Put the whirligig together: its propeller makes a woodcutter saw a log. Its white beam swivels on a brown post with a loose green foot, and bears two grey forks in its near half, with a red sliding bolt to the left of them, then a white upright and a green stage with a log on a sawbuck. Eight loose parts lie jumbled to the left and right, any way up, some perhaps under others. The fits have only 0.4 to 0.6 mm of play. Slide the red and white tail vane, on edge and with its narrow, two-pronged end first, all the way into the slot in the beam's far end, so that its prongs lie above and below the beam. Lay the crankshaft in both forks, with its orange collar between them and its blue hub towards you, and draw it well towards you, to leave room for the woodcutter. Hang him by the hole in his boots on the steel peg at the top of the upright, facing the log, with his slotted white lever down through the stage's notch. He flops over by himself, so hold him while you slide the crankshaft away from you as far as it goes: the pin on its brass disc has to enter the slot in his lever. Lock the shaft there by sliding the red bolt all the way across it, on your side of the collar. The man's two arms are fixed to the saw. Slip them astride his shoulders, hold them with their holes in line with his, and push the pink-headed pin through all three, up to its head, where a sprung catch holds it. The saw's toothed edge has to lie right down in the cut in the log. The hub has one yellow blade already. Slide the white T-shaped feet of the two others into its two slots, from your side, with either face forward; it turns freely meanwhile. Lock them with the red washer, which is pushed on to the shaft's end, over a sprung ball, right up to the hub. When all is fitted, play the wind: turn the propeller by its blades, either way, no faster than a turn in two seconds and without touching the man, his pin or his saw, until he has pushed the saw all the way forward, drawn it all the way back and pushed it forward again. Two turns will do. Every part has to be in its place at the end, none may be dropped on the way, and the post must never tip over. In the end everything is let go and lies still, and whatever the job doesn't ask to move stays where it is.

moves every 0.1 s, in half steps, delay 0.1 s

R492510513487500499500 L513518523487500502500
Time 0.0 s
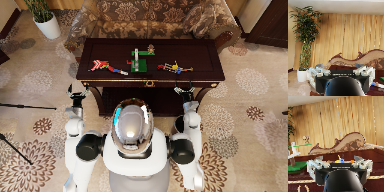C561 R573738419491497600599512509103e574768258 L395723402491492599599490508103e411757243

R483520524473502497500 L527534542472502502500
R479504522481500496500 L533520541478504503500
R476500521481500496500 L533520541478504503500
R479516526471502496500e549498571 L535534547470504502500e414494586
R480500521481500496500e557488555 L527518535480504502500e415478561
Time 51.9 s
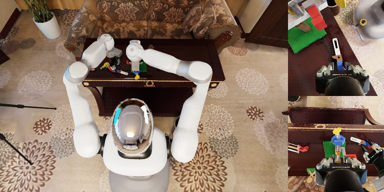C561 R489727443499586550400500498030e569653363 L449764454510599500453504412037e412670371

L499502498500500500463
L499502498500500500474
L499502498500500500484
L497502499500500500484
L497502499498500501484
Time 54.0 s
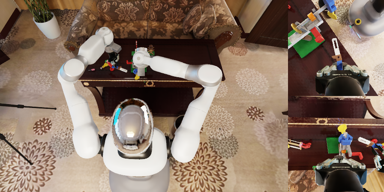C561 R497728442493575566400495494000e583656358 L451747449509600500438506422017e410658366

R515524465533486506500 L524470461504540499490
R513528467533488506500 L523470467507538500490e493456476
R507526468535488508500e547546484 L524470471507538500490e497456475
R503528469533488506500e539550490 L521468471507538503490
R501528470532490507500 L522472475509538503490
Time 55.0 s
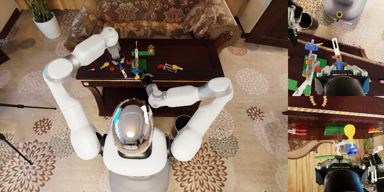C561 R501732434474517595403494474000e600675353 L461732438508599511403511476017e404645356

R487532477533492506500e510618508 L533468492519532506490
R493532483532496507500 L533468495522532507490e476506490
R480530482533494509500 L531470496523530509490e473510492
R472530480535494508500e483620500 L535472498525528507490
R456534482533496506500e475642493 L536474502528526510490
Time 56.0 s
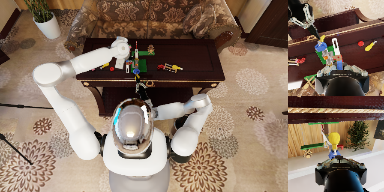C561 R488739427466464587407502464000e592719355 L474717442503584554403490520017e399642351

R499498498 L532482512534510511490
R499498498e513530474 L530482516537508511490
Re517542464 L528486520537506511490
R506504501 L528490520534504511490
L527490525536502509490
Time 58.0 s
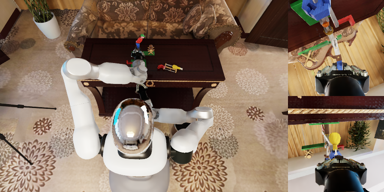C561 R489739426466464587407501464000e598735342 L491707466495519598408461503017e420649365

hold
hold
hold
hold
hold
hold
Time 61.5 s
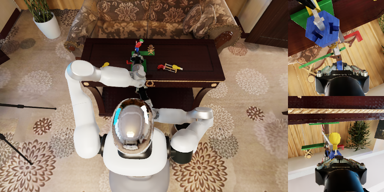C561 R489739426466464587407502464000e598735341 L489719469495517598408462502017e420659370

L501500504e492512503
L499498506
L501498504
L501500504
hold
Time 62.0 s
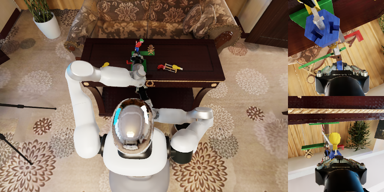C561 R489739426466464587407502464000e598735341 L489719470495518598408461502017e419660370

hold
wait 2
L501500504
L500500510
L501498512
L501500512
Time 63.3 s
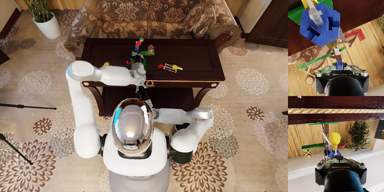C561 R488739427466464587407502464000e598735341 L489719472495517598408462502017e419661371

R504494524
R502494520501502502500e495512496
R501498519e493516493
R500500517
R501500512
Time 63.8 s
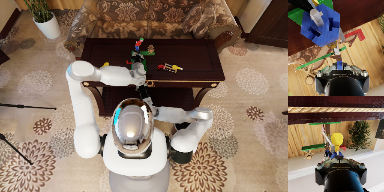C561 R489739431467464587406502465000e597736341 L489719472495517598408462502017e419661371

R501500512
R500498514
R499498513e496514491
R499496513e496518488
R502502513
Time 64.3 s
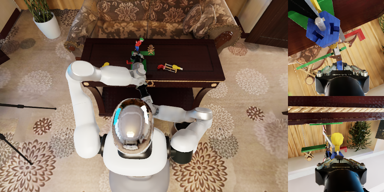C561 R489738434467464587406502465000e596737341 L489719472495517598408462502017e419661371

R501500512
R499500506
hold
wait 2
R499498506 L500500500499500503490
R500500510
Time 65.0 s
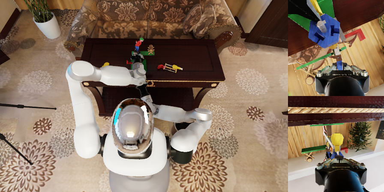C561 R489739436467464587406501465000e596739340 L489719472495518598408461502017e419661371

R501500512
R501500512
R501498512e498514489
R501498512e498516487
R502502506
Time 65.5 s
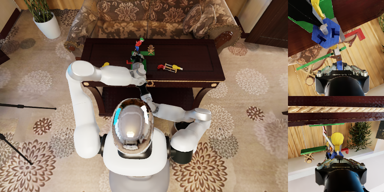C561 R489738438466464587407501465000e595739340 L489719472495518598408460502017e420661371

R502502503
R505502504
R505502504
R504502502
R504502502
R504502502
R504502502
R504502502
R504502502
R504502502
R504502502
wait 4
L500500500499500503514
L500500500499500503512
L500500500500500500510
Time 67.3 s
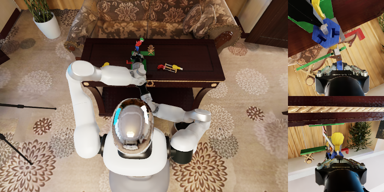C561 R488738438467464587407501464000e595740339 L489719472495518598409460502021e420660371

hold
hold
hold
hold
R503504486497502499500 L500496471
R501506470497504499500 L502490443
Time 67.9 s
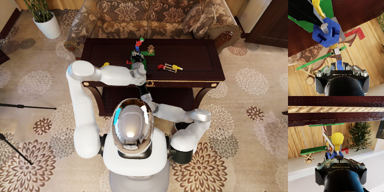C561 R489738438467464587406501465000e595741339 L489719471494518598409460502025e419660370

R502510450 L484494438499510496500
R500514437 L460500450500520493500
R501514456e512514472 L459506472499512496500
R492504478e501512484 L464512483498518494500
R489496491 L456510492500532490500
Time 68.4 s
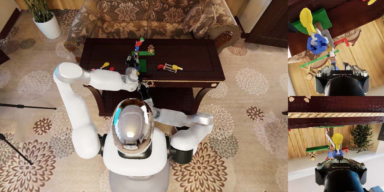C561 R492742430469465589405501468000e598742334 L484718460509517598408464514025e402658362

R490494492 L428516494501532487500
R489496491 L446516489498534487500
R489496491 L457514491498534487500
R491496494 L458508495499534488500e417540433
R492498496 L460510498499534488474e432542440
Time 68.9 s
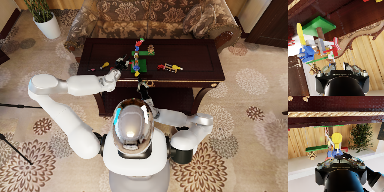C561 R492741430469465588406501467000e598743334 L473721458539516591413474542025e380663348

R496500498 L461510503499532488474
L465510502499532488482
L466510504498532489500
L466510504498532489500
L469508504498532489500e490542500
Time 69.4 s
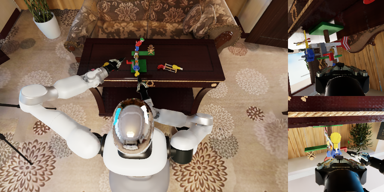C561 R491741429468465588406501466000e598743334 L468725455570511570431485571000e369672339

L472508505499532491500e497546509
L474504508498532489500
L478506508498532489500
L485508506499532491500
L488512504497534492500e530552547
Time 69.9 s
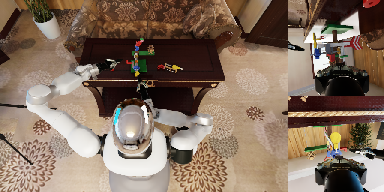C561 R491741429468465588406501466000e598743334 L465728453590505543457494590000e372682344

L493510505497534492500e538560552
L497506509497522492500
L502504511498514497500
L509504503499512498500
L511502502498512497500
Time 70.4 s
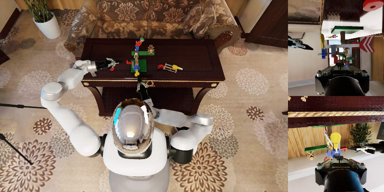C561 R491741429468465588406501466000e598743334 L465730452597502524476498597000e379691353

L512504499498514497500
L507502503499508498500
L502500506e504518502
L498498504e498514497
L497496502
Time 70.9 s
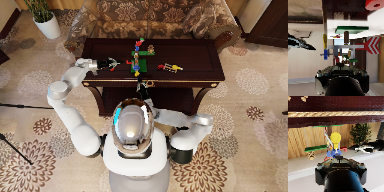C561 R491741429468465588406501466000e598743334 L468731452599500516484500599000e383695357

L497496502
hold
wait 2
L511500498
L521500495500496500500
L524500493
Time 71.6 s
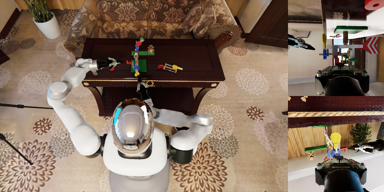C561 R491741429468465588406501466000e598743334 L469730452598500519481500598000e383695357

L523502491
L521502495
L522500497
L522500497e499510498
L521502495e499512498
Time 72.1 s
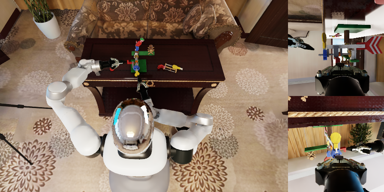C561 R491741429468465588406501466000e598743334 L473731452598501519481500598000e382694356

L515500497
L513500498
L516500499
L517500496
L511500495
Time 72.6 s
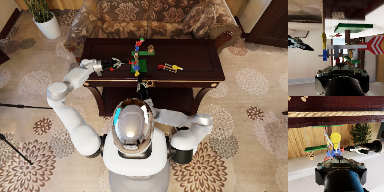C561 R491741429468465588406501466000e598743334 L476731452598500519481500598000e382696356

L508500497
L506500498
L506500498
hold
hold
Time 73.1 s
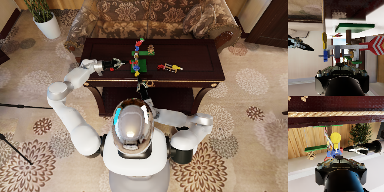C561 R491741429468465588406501466000e598743334 L477731451598500519481500598000e383696357

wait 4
L504500499
L507500500
L509500499
L509498499
L504498499
hold
hold
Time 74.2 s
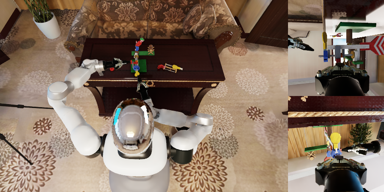C561 R491741429468465588406501466000e598743333 L478731451598500519481500598000e383696357

hold
R524504510488502511533 L484500499
R549508522476502521533 L468500495
R561502526473502524526 L446500496
R559498525473504524508e531494467 L434502497
R555496523473506524500e522504465 L458502499
R552502520471510522500 L482502502
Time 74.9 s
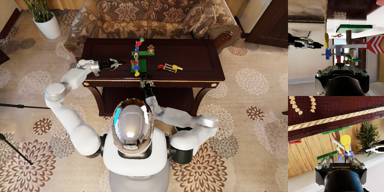C561 R502744435475480595407477471031e604740329 L470730449598500518482500598000e380696355

R550500519472512519500 Le493510493
R545498520472512519500 Le493512493
R544494518471512518500e504500492 L494500502
R542494519471514518500e499504496 L496502501
R540496516471518518500
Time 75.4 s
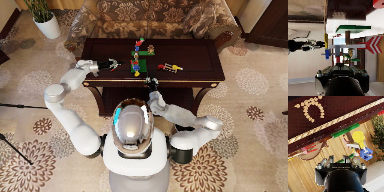C561 R516746440489507599411454493031e606739327 L469730450598500518482500598000e380697354

R537498516471518515500
R533492516473518514500
R534492518473518514500
R531492517473520514500
R534492518474522511500
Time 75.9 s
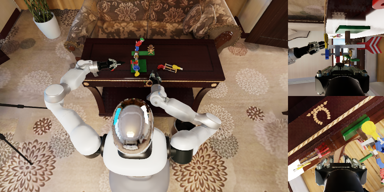C561 R525748444503534594419446522031e602739333 L469731450598500518482500598000e379697353

R531494517474522511500
R532496519474522511500
R532496519475524510500
R534496518474526508500
R534498518474526508500 Le495510493
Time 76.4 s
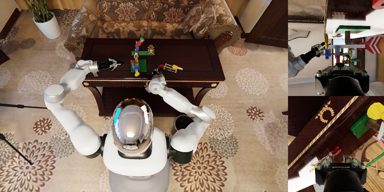C561 R532749447516555582430448549031e596734343 L469731450598500518482500598000e379697353

R536494521476526507500e533318572 Le495510493
R557484526478528500500e515336553
R546494522478528503500
R547494523480530502500
R545496520478530503500
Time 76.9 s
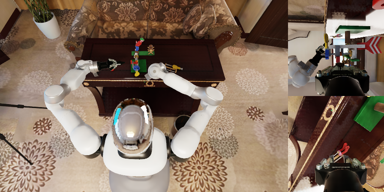C561 R540751450528574561448458574031e597702357 L469731450598500518482500598000e379698353

R547496523479532505500
R550496524481534504500
R552500523482534502500e455428523
R553500524484536501500
R560498527486538500500
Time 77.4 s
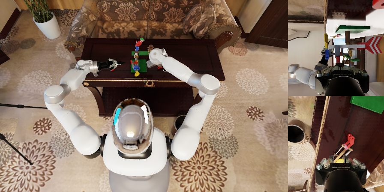C561 R552752455539585535476473593031e586683364 L469731450598500518482500598000e379699353

R557502524485538503500
R559500525489536502500
R555500523493530500500
R543500517494524499500
R533500513496520498500
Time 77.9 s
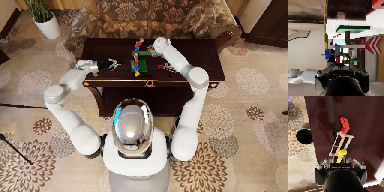C561 R562753460544589516502482598031e574677369 L469731450598500518482500598000e379699353

R528498512497516499500
R523500509497512499500
R521500505499510498500
R515502504499510498500 Le497508495
R512504504498510501500 Le497510495
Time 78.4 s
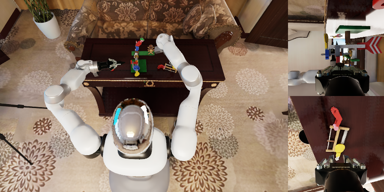C561 R568753462546588509513483598031e566676371 L469731450598500518482500598000e379699353

R515504504498508501500
R514502503498508501500
R506502501e481498504
hold
hold
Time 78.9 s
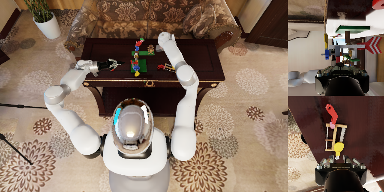C561 R571754463546589505520484597031e562677372 L469731450598500518482500598000e379700353

hold
hold
hold
R510520500
R522540500498498501500
R524548496
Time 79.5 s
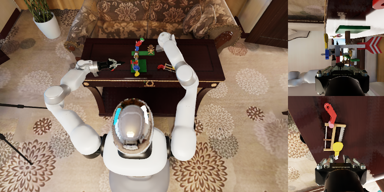C561 R572755464546589506519484597031e562677372 L469731450598500518482500598000e379700352

R518542495
R511528498
R509520499
R502512499e497494499
R502506499e497490499
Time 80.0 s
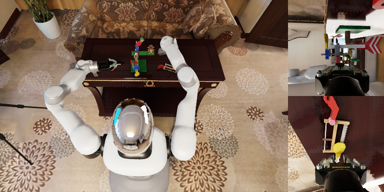C561 R575764463544590505519485597031e564681372 L469731450598500518482500598000e379700352

R506498501501498497468
R503500501500500500468
R501502497500500500479
R502500499500500500485
R499502498500500500485
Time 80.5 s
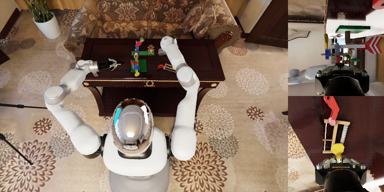C561 R575763463545589505518485597015e563680372 L469731450598500518482500598000e379700352

R500500500500500500486
R500492500
R502482499
R500466500
R500458500
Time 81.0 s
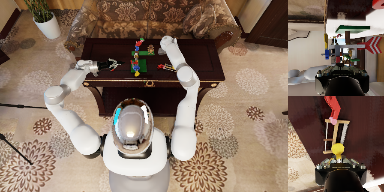C561 R575761463545589505518485597015e563678372 L469731450598500518482500598000e379700352

R501448502
R501442502
R502460503e491472497
R499484503e492484498
R506498501
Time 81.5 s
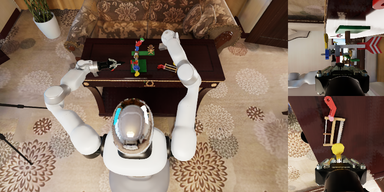C561 R575751463545589505519485597015e563673371 L469731450598500518482500598000e379700352

hold
hold
hold
hold
hold
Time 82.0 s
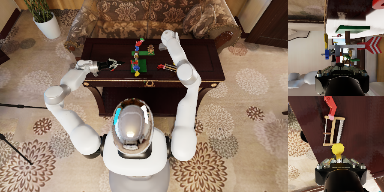C561 R576751463545589505518485597015e564672370 L469731450598500518482500598000e379699352

hold
R480496492507494507490 L518476498499500503500
R461490486516488513490 L534450493499502506500
R455486480516486516490 L543438488501504504500
R446488479516486516490 L546446485500504507500
R446490479519488516490e564460459 L547452484498504508500
R451488478519490516490e557464459 L547448484500504507500
